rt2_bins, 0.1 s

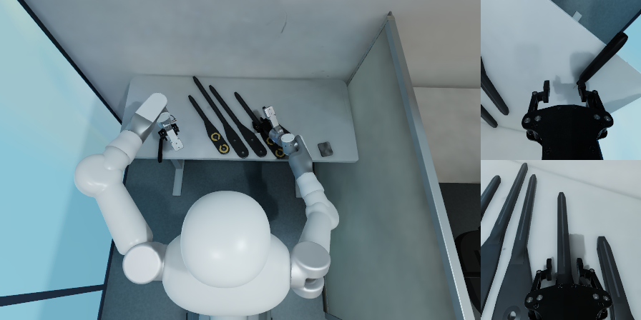R 690 -101 23, 71 50 -49, 57 -82 0, 42. L 554 312 92, 8 4 -100, -58 82 -1, 46. Camera -4 -19 1202, 38 0 -93, 5 -100 2

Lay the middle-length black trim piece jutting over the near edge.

0 128 129 127 127 129 128 214 128 128 128 128 128 128 88
